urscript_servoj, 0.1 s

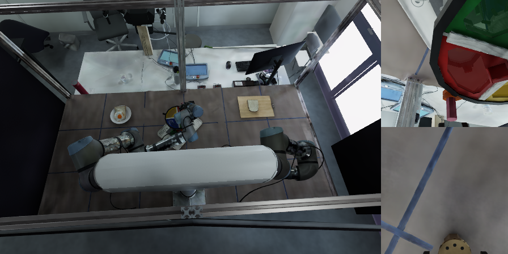R joints 8 -97 124 -74 96 -122, 182 -314 54, 0 0 -100, -43 90 0, 62. L joints -32 -159 -80 -71 -66 88, 636 -4 312, 65 30 -70, -43 90 0, 22. Camera -192 -6 1651, 42 -3 -91, -7 -100 0
servoj([0.1471, -1.6856, 2.1658, -1.2856, 1.6720, -2.1351]) # right
rq_move(76) # right
servoj([-0.5640, -2.7722, -1.3962, -1.2419, -1.1537, 1.5348]) # left
rq_move(191) # left

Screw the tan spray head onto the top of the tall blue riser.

servoj([0.1450, -1.6815, 2.1495, -1.2731, 1.6700, -2.1327]) # right
rq_move(74) # right
rq_move(192) # left
